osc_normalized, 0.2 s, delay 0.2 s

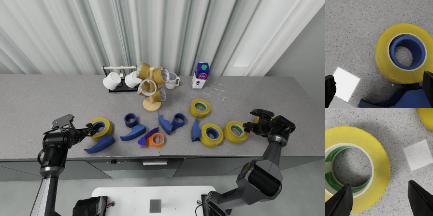R 327 -525 110, 33 -14 -93, -33 -94 2, 55. L 283 358 154, 51 22 -83, 50 -87 8, 99. Camera 0 1 783, 57 -5 -82, -2 -100 4

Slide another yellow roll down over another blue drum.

[-0.002, -0.022, -0.012, -0.024, 0.018, 0.003, -0.11, 0.002, 0.000, 0.000, 0.001, -0.006, 0.000, -0.99]
